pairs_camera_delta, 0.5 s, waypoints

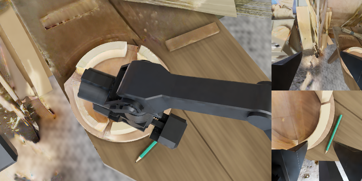R 9 72 744, 3 29 96, 89 42 -15, 57. L -278 88 487, -43 -38 82, 84 -51 20, 86. Camera 789, 0 -40 -92

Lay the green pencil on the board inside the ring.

R: position x=+44 y=+20 z=-2 rotation rx=-1.2 ry=+8.2 rz=+15.8 grip=-1 | L: position x=+0 y=+0 z=+0 rotation rx=+0.0 ry=+0.0 rz=+0.0
